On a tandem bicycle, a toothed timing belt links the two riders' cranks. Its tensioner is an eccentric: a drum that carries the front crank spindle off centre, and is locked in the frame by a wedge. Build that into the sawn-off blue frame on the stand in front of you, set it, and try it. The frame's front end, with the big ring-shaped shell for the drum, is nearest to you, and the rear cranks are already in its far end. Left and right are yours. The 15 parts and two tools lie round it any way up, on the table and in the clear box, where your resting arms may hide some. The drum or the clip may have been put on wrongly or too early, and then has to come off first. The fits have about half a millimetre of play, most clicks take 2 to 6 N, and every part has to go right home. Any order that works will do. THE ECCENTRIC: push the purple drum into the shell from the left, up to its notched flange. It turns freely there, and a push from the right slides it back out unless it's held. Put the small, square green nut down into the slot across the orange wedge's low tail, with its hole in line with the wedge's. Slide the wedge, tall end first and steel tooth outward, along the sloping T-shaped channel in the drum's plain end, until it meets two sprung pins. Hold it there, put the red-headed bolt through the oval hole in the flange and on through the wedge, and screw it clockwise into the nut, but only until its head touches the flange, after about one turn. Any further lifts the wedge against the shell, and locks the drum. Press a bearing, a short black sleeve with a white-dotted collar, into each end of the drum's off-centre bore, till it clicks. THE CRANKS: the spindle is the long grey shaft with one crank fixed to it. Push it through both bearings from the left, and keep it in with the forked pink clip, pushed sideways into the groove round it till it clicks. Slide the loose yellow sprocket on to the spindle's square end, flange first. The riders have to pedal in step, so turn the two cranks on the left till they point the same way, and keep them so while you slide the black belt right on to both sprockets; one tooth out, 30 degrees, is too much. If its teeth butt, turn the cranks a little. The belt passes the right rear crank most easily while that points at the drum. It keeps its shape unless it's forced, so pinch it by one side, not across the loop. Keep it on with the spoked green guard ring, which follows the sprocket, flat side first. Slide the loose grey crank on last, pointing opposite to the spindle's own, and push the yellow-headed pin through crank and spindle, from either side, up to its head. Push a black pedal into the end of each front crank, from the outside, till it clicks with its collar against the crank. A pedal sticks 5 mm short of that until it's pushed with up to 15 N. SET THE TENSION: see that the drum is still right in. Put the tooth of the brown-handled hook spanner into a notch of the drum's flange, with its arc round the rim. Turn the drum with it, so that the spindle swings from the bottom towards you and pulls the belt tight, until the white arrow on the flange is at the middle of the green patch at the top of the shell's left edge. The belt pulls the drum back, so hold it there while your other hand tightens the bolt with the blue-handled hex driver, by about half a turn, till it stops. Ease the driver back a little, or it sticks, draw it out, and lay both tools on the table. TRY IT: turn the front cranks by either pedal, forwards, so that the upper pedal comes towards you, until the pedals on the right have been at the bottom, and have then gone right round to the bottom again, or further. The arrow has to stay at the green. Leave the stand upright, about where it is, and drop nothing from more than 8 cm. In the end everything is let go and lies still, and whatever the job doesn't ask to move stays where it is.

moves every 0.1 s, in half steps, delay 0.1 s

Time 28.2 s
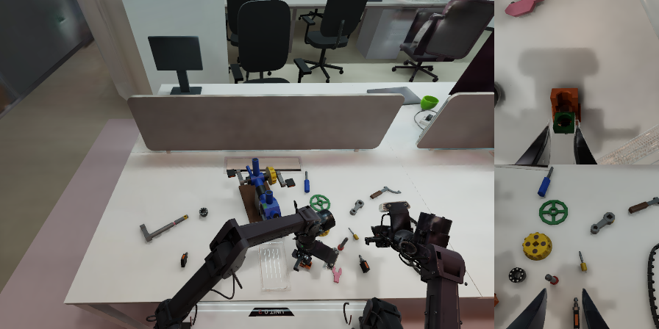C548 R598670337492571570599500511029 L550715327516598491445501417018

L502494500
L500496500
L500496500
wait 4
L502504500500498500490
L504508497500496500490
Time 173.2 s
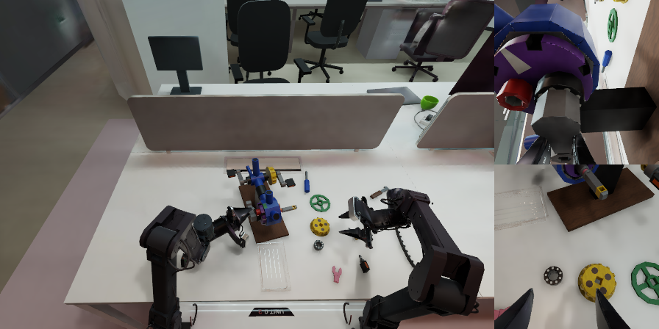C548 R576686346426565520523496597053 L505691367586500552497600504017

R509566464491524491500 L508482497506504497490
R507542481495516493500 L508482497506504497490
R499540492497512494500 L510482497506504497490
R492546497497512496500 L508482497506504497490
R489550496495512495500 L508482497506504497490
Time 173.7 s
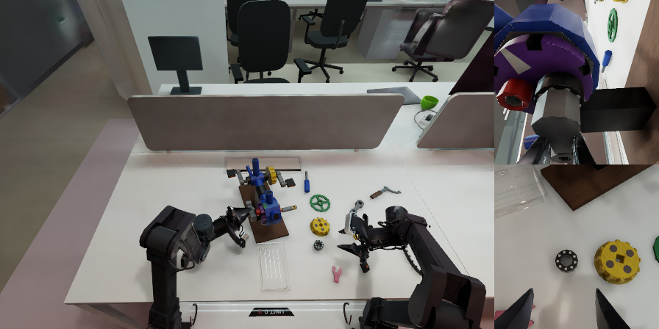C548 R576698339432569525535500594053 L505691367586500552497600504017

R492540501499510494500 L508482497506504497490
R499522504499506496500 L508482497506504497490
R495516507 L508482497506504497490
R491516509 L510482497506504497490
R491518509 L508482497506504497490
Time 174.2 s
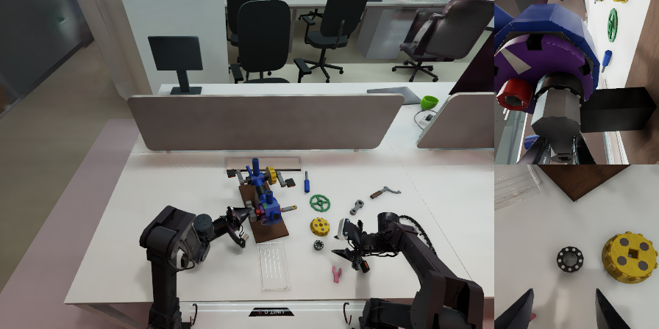C548 R574705338434570527539501592053 L505691367586500552497600504017

R493516509 L508482497506504497490
R493514509 L508482497506504497490
R493516507 L510482497506504497490
R493516509 L508482497506504497490
R497512507 L508482497506502497490
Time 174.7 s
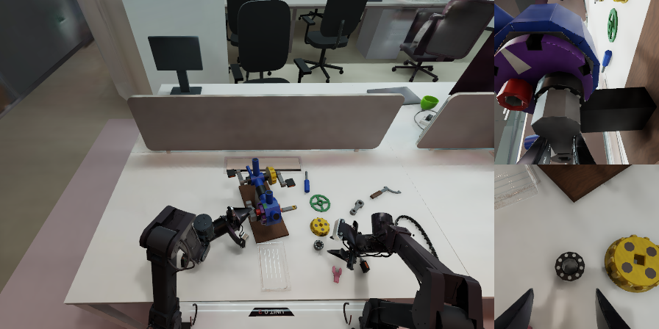C548 R571708339434570527539502592053 L505691367586500552497600504017

R501506506 L508482497506504497490
R503504504 L510482497506504497490
R503504504 L510482497506504497490
R503504504 L508482497506504497490
L508482497506504497490
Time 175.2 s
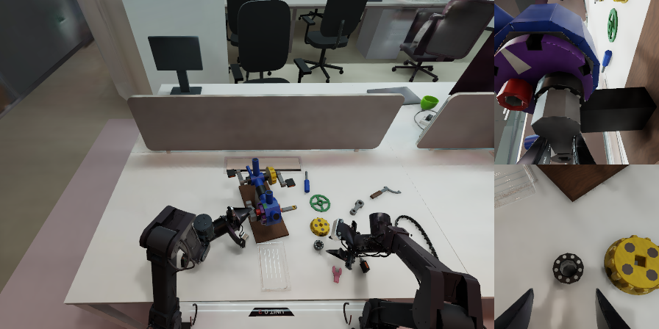C548 R571709340435571527540501592053 L505691367586500552497600504017

L508482497506504497490
L508482497506504497490
L510482497506504497490
L508482497506504497490
L508482497506502497490
L508482497506504497490
L510482497506504497490
L510482497506504497490
R486512504 L508482497506504497490
R479522509 L508482497506504497490
R478524513 L508482497506504497490
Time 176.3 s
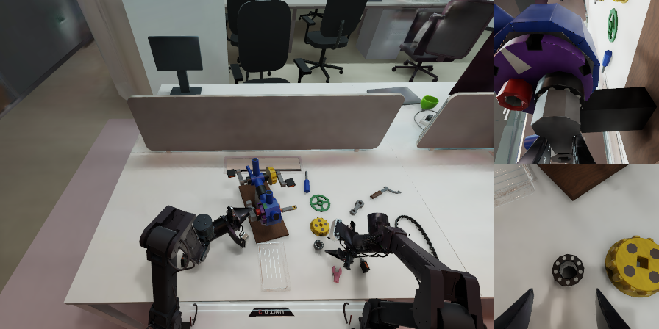C548 R569711340435571527539502592053 L505691367586500552497600504017

R486516514504504499500 L508482497506504497490
R488512512 L508482497506504497490
R489512510 L508482497506504497490
R491510509 L510482497506504497490
R491510509 L510482497506504497490
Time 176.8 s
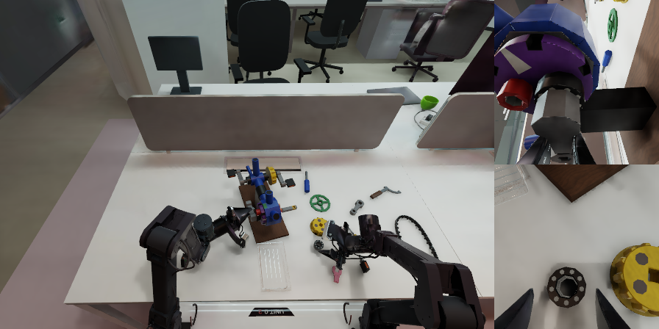C548 R566715342435571528540501592053 L505691367586500552497600504017

R491510509 L508482497506504497490
R491510507 L508482497506504497490
R493508507 L508482497506504497490
R497502505 L508482497506504497490
L510482497506504497490
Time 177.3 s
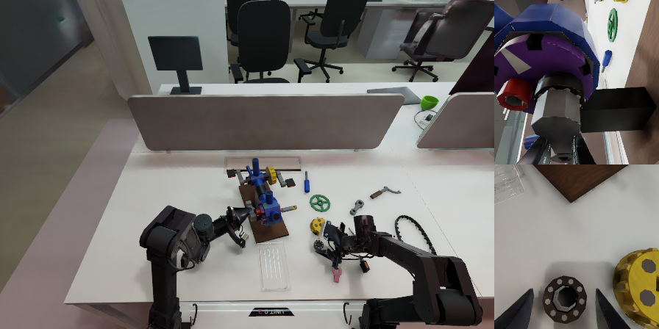C548 R564717343435571528540501591053 L505691367586500552497600504017

R500500502500500500460 L508482497506504497490
R500498502500500500460 L508482497506504497490
R500498502500500500460 L508482497506504497490
R500498502500500500466 L510482497506504497490
R500498502500500500466 L508482497506504497490
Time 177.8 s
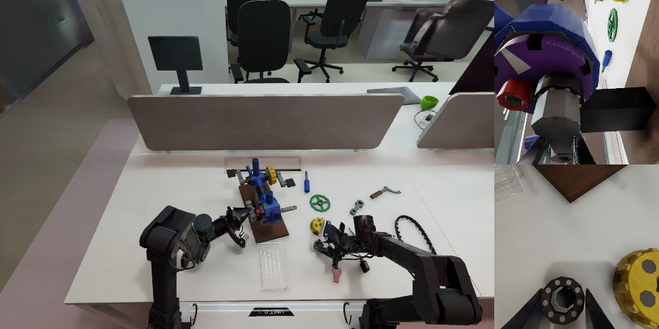C548 R564717343435571528540501591035 L505691367586500552497600504017

R500498502500500500466 L508482497506504497490
L508482497506504497490
L508482497506504497490
L508482497506504497490
L510482497506504497490
L508482497506504497490
L508482497506504497490
L508482497506504497490
L508482497506504497490
L508482497506504497490
L508482497506504497490
L510482497506504497490
L508482497506504497490
L508482497506504497490
R500474498 L510482497506504497490
R500446498 L508482497506504497490
R500422502496504503490 L508482497506504497490
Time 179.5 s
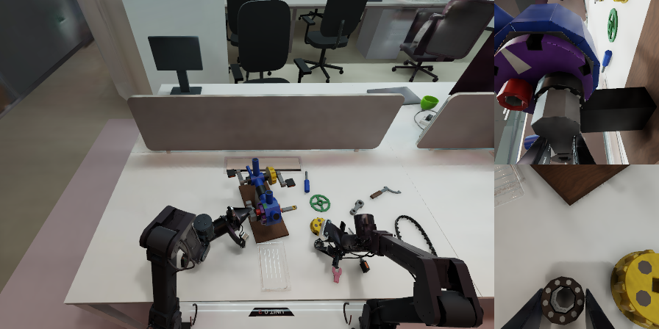C548 R564714344436571528541500591035 L505691367586500552497600504017

R502416502488508504490 L508482497506504497490
R505424503477516507490 L508482497506504497490
R505436507467524509490 L508482497506504497490
R503452510463528511490 L508482497506504497490
R504462512463528511490 L508482497506504497490
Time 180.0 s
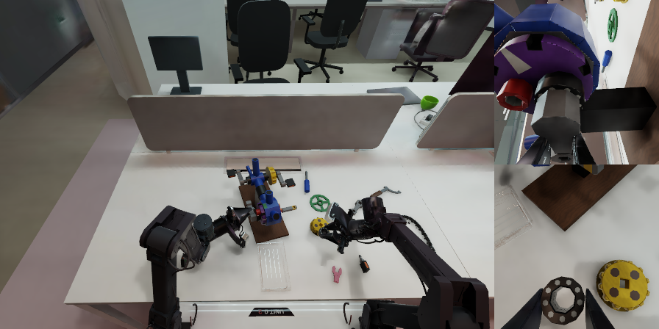C548 R565696347436572527550513586035 L505691367586500552497600504017

R506470513463528511490 L510482497506504497490
R506472515463528509490 L508482497506504497490
R505474518465528509490 L508482497506504497490
R505476518465530509490 L508482497506504497490
R505480518465530509490 L508482497506504497490
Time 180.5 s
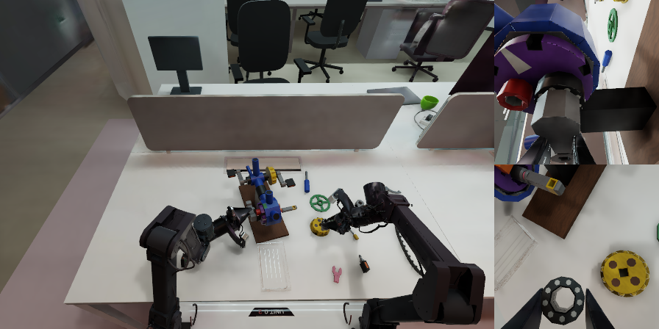C548 R566689352436574521565538566035 L505691367586500552497600504017

R505482518465530509490 L508482497506504497490
R505486518465530509490 L510482497506504497490
R505486519465530509490 L510482497506504497490
R505488519465530509490 L508482497506504497490
R505488518465528507490 L508482497506504497490
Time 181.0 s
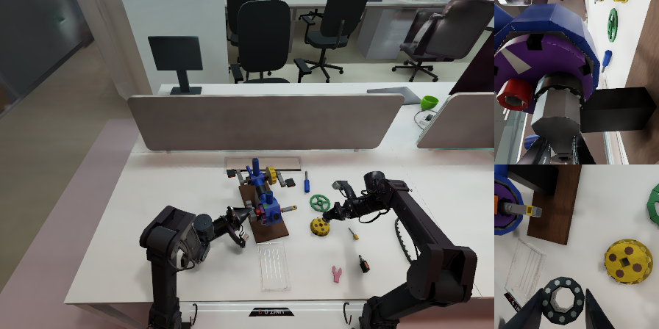C548 R568685357436575516574556537035 L505691367586500552497600504017

R503490518465528507490 L508482497506504497490
R503492518465530507490 L508482497506504497490
R503494518465530507490 L508482497506504497490
R503496518465530507490 L510482497506504497490
R503498518465530507490 L508482497506504497490
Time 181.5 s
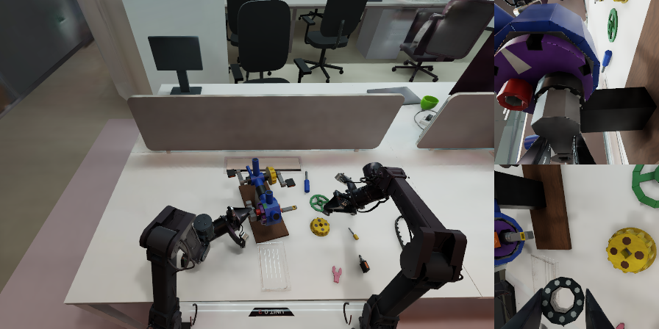C548 R569684363435575511576565504035 L505691367586500552497600504017

R501498518465530507490 L508482497506504497490
R501498518465528507490 L508482497506504497490
R499500518465528507490 L508482497506504497490
R498502516464530505490 L508482497506504497490
R496502515464530505490 L508482497506504497490
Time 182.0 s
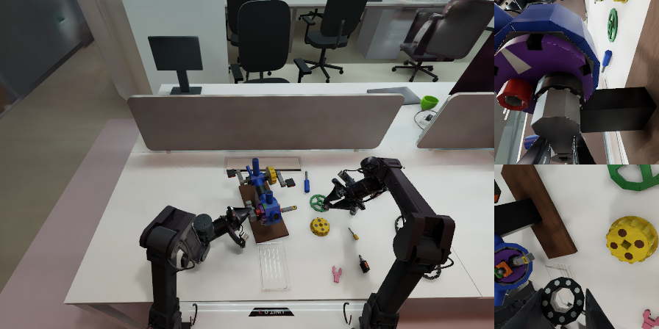C548 R570685368435576505571564470035 L505691367586500552497600504017

R496502515464530505490 L508482497506504497490
R494504515464528505490 L508482497506504497490
R492506513464528505490 L508482497506504497490
R492506513464528505490 L510482497506504497490
R490508512464528505490 L508482497506504497490
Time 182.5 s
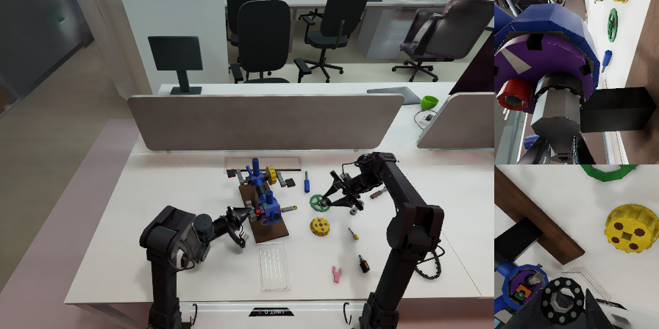C548 R571687372434575500560553440035 L505691367586500552497600504017

R487508510464528503490 L508482497506502497490
R485508508462528504490 L508482497506504497490
R483510509462528504490 L508482497506504497490
R479512505462528502490 L510482497506504497490
R476510503462526502490 L508482497506504497490
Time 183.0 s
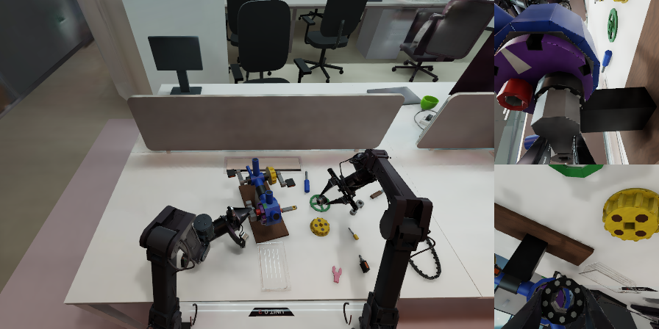C548 R569691376433574494544533417035 L505691367586500552497600504017

R467508499462526500490 L508482497506504497490
R463510493460526500490 L508482497506504497490
R455506484466518501490 L508482497506504497490
R457500480474512502490 L508482497506504497490
R461496480482508501490 L508482497506504497490
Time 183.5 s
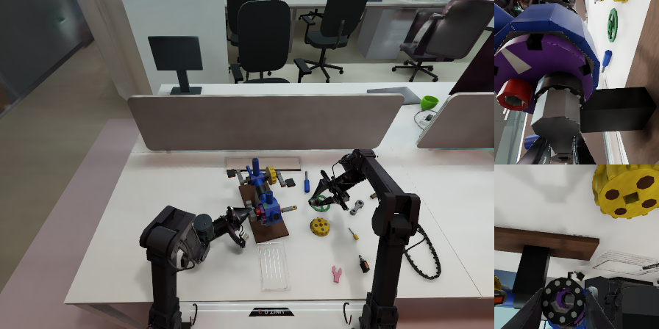C548 R561694375433572486530509405035 L505691367586500552497600504017

R476496485488506500490 L508482497506504497490
R478494489496504501490 L508482497506504497490
R478492491 L508482497506504497490
R476492491 L508482497506504497490
R479492493 L508482497506504497490
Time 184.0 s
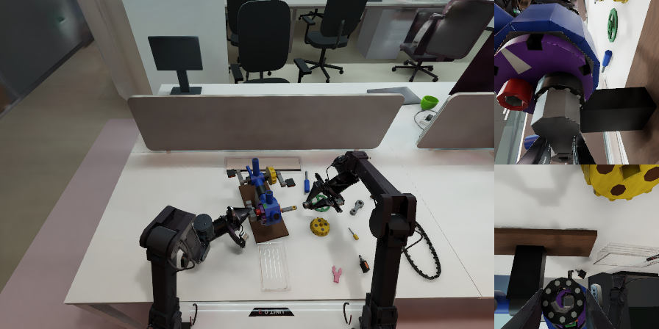C548 R556694373433572483527503404035 L505691367586500552497600504017

R481492493 L510482497506504497490
R481492493 L508482497506504497490
R481492493 L508482497506504497490
R485492494 L508482497506504497490
R491492495 L508482497506504497490
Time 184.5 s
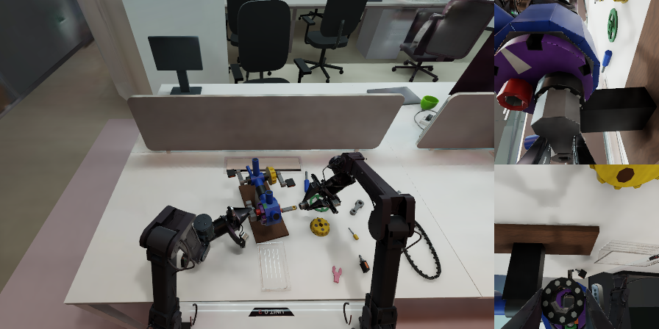C548 R552694372433572483527503404035 L505691367586500552497600504017

R495490497 L508482497506504497490
R495492497 L508482497506504497490
R495492497 L508482497506504497490
R495492497 L510482497506504497490
R497494496 L508482497506504497490
R497496496 L508482497506504497490
L510482497506504497490
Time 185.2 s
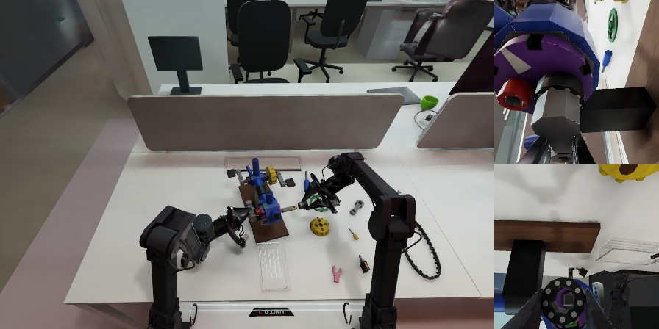C548 R552694372432572484527503404035 L505691367586500552497600504017

L508482497506504497490
L508482497506504497490
L508482497506504497490
L508482497506504497490
L508482497506504497490
R496500499 L508482497506504497490
R492500497498500502490 L508482497506504497490
R489498496 L510482497506504497490
R488498498501500504490 L508482497506504497490
R490500499 L508482497506504497490
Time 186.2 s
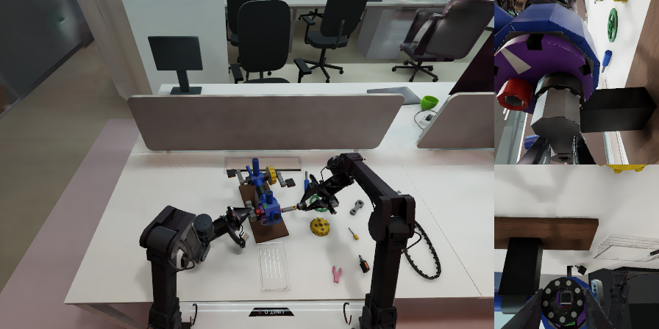C548 R550693370431571482527502404035 L505691367586500552497600504017

R492500501 L508482497506504497490
R494500503 L508482497506504497490
R494500501 L508482497506504497490
R492500501 L508482497506504497490
R490500501 L508482497506504497490
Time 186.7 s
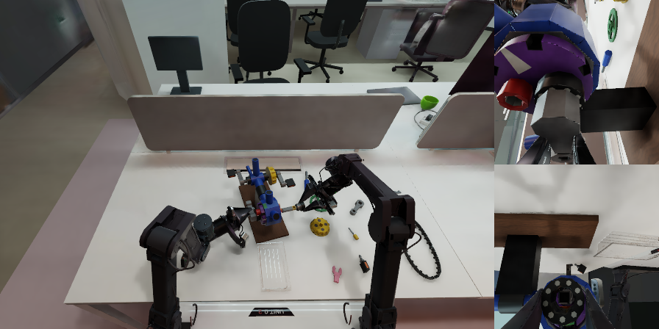C548 R548693370431570482527502404035 L505691367586500552497600504017

R488500500 L510482497506504497490
R488500500 L508482497506504497490
R492500501 L508482497506504497490
R496500503 L508482497506504497490
L508482497506504497490
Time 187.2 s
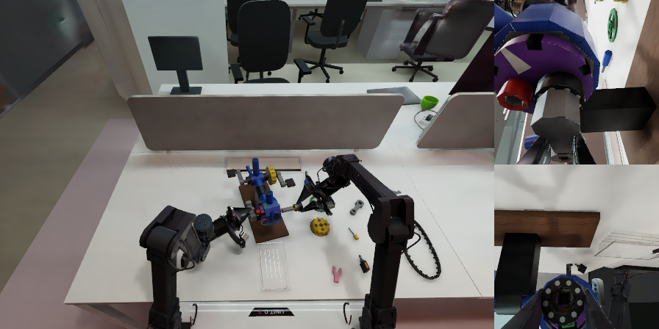C548 R546693369431570483527502404035 L505691367586500552497600504017

L508482497506504497490
L508482497506504497490
L510482497506504497490
L508482497506504497490
L508482497506504497490
L508482497506504497490
L508482497506504497490
L508482497506504497490
L510482497506504497490
L508482497506504497490
R490500497 L508482497506502497490
R479500495 L508482497506504497490
R481500495 L508482497506504497490
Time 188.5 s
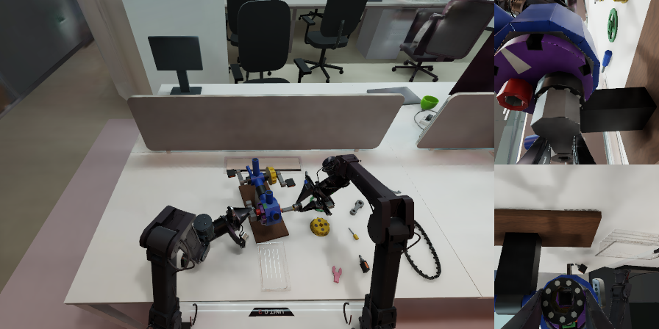C548 R545693369431570483527503404035 L505691367586500552497600504017

R483500496 L509482495506504497490
R485500496 L510482497506504497490
R483500496 L508482497506504497490
R490500497 L508484497506502497490
R490500497 L508484497506504497490
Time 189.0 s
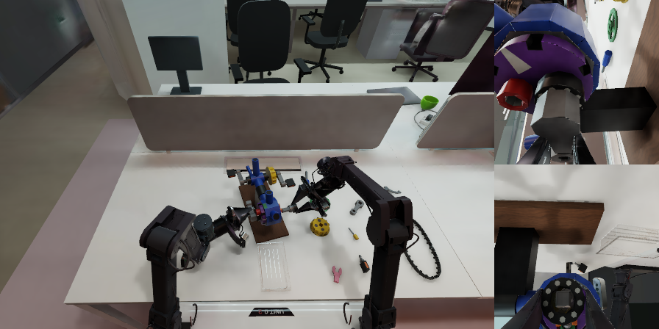C548 R541693368431570483527503404035 L505691367586500552497600504017

R488500498 L508482497506504497490
R485500496 L508484497506502497490
R487500496 L508484497506504497490
R492500499 L508482497506504497490
R498500500 L508482497506504497490
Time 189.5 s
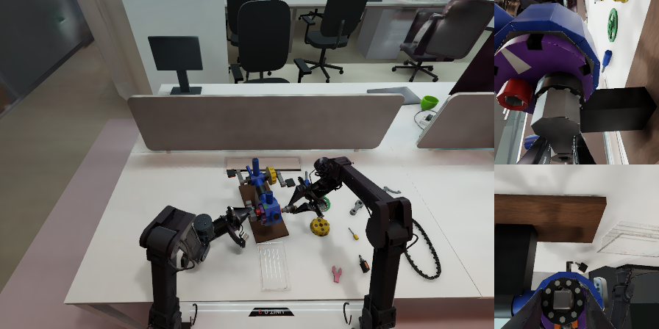C548 R538693367431570483527503404036 L505691367586500552497600504017

R500500500 L508484497506504497490
L508484497506504497490
L508484497506504497490
L508484497506504497490
L508482497506504497490
L508482497506504497490
L508484497506504497490
L507484495506504497490
L508484497506504497490
L508484497506504497490
L508484497506504497490
R488500498 L508482497506504497490
R477500493 L508482497506504497490
R479500495 L508484497506504497490
R483500496 L508484497506504497490
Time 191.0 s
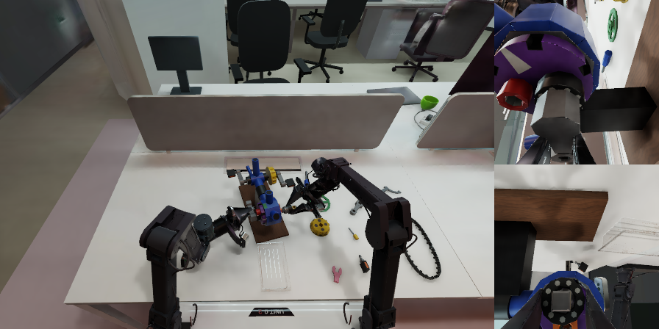C548 R536693367431570483527503404036 L505691367586500552497600504017

R485500496 L508482497506504497490
R481500495 L508482497506504497490
R485500496 L508484497506504497490
R489500496 L507484495506504497490
R487500496 L508484497506504497490
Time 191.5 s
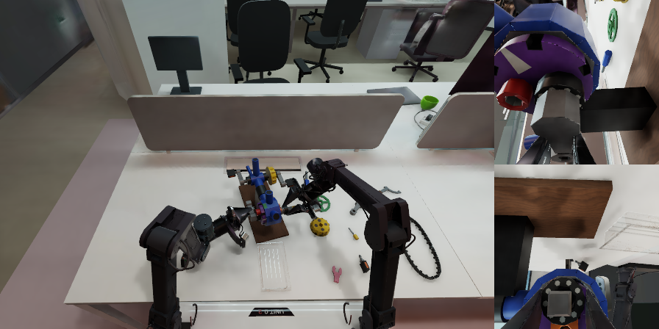C548 R533693366431570483527503404036 L505691367586500552497600504017

R483500494 L508484497506504497490
R487500496 L508484497506504497490
R493500497 L508482497506504497490
L507484495506504497490
L507484495506504497490
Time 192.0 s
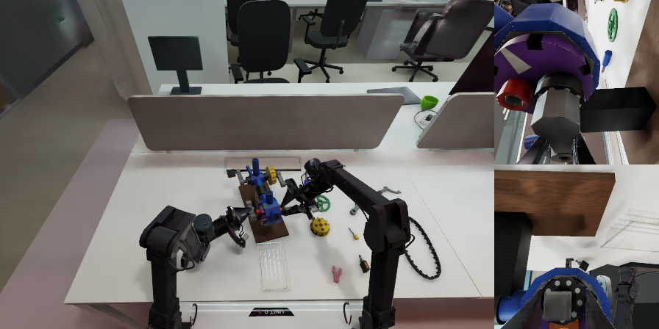C548 R530693365431570483526503404036 L505691367586500552497600504017

L508484497506504497490
L508484497506504497490
L508482497506504497490
L508484497506504497490
L508484497506504497490
L508484497506504497490
L508484497506504497490
L507484495506504497490
L507484495506504497490
L508484497506504497490
R498500498 L508484497506504497490
R496500499 L507482495506504497490
R493500497 L508482497506504497490
R492500497 L508484497506504497490
R487500496 L507484495506504497490
R483500494 L508482497506504497490
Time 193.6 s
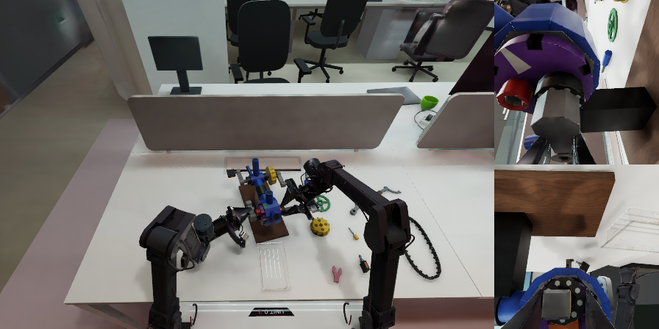C548 R530693365432571484526502403036 L505691367586501552497600504017

R483500494 L508482497506504497490
R479500495 L508484497506504497490
R475500494 L508484497506504497490
R475500492 L507484495506504497490
R477500493501496506490 L509482495506504497490
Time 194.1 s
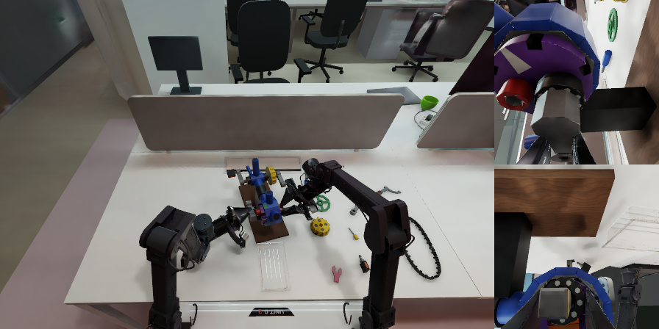C548 R529693365432572484525502403036 L505691367585501552497600504017

R481500493501496504490 L509484495506504497490
R481498493501496506490 L509484495506504497490
R481500493499496504490 L509484495506504497490
R481500493499496504490 L509484495506504497490
R481500493499496504490 L509484495506504497490
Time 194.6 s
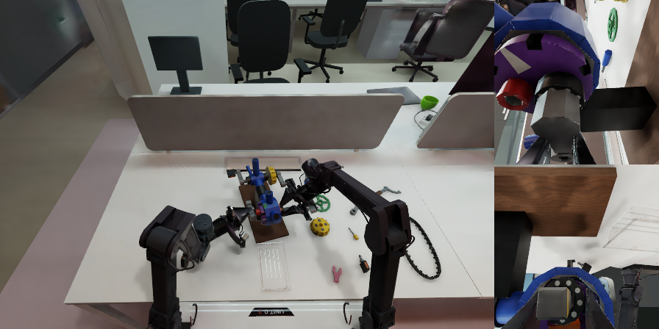C548 R529693365432572485524503403036 L505691367585501552497600504017

R481500493499496506490 L509484495506504497490
R481498493499496506490 L509482495506504497490
R481498493499494506490 L509484495506504497490
R481500493499494506490 L509484495506504497490
R481500493499496504490 L509484495506504497490
R481498493499496506490 L509484495506504497490
R481498495499496506490 L509484495506504497490
R476500491499496504490 L509484495506504497490
R470500490500498502490 L509484495506504497490
R466500491 L509484495506504497490
R481500493 L509484495506504497490
R485500494 L509484495508504497490
R485500496 L509484495506504497490
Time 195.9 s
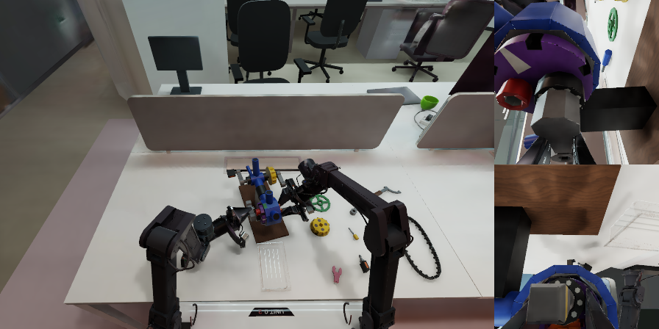C548 R526693364433573486524503403036 L505691367585501552497600504017

R485500496 L509482495508504497490
R485500496 L509482495506504497490
R485498494 L509482495506504497490
R485500494 L509484495506504499490
R485500494 L509484495506504497490
R485500496 L509484495508504497490
R485500494 L509484495508504497490
R485500494 L509482495508504497490
